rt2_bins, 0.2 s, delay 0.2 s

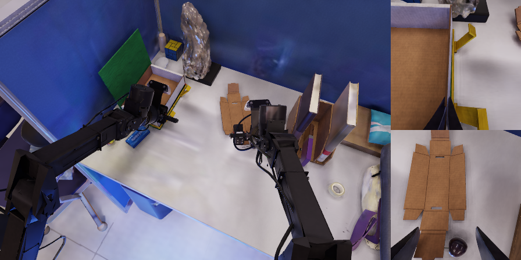R 606 -151 63, 61 19 -77, 30 -95 0, 70. L 630 151 46, 74 -18 -65, -20 -98 4, 2. Camera 166 -77 747, 50 13 -86, 24 -97 0

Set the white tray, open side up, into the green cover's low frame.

0 128 128 128 128 128 128 53 130 128 125 130 130 129 255
